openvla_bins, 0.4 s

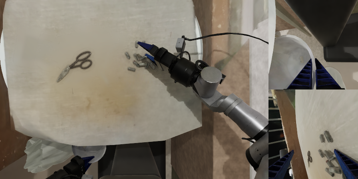R 39 -161 793, -70 -58 42, 32 27 91, 103. L -192 322 916, 58 -22 78, -1 96 28, 9. Camera 847, 3 0 -100

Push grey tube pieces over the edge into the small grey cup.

91 164 128 128 127 147 255 128 128 128 128 128 128 0
